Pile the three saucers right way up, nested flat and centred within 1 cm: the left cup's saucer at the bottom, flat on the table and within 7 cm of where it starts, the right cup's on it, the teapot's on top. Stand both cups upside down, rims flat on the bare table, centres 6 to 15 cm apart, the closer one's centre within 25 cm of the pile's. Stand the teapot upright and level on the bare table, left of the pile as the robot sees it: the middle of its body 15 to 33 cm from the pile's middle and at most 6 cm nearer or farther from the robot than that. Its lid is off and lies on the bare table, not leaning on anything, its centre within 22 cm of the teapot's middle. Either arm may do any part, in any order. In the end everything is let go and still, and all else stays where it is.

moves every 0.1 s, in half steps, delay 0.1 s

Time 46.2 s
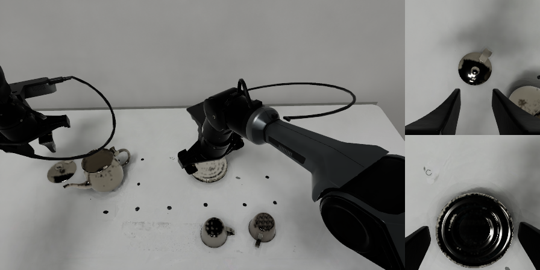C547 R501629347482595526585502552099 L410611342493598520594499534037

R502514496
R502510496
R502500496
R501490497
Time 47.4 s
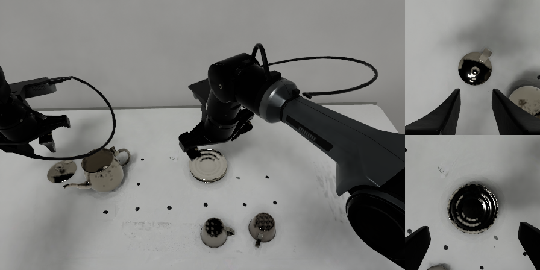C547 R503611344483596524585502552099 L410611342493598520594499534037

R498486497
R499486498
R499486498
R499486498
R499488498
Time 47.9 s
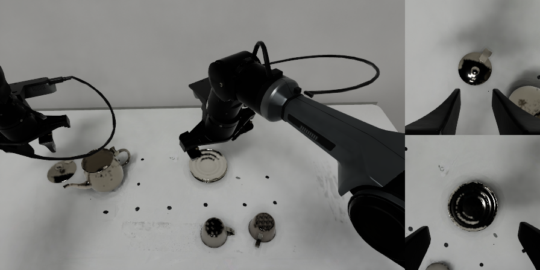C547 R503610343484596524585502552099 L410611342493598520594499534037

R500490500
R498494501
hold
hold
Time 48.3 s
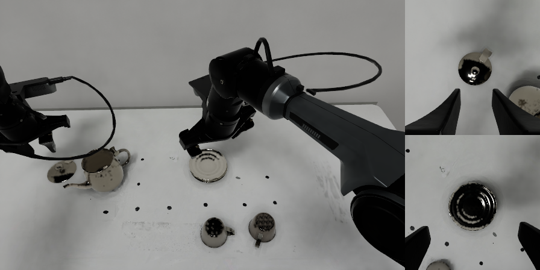C547 R503609343483596524585502552099 L410611342493598520594499534037

hold
hold
hold
hold
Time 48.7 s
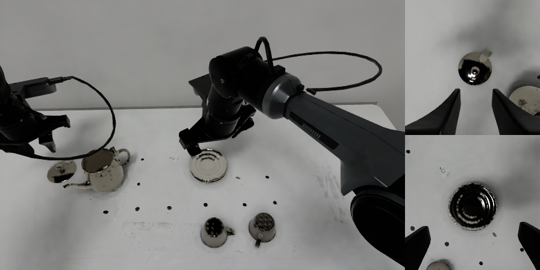C547 R503609343483595525585502552099 L410611342493598520594499534037

hold
hold
hold
hold
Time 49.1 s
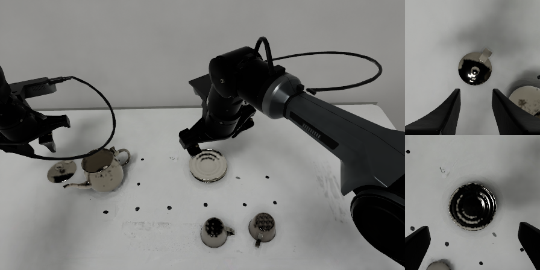C547 R503609343483595525585502552099 L410611342493598520594499534037

hold
hold
hold
hold
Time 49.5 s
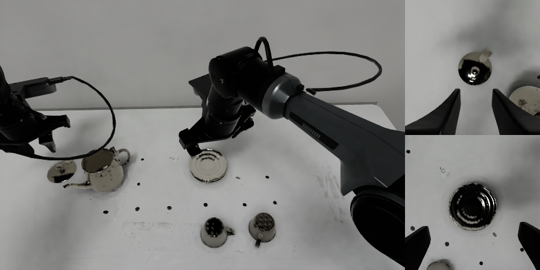C547 R503609343483595525585502552099 L410611342493598520594499534037

done
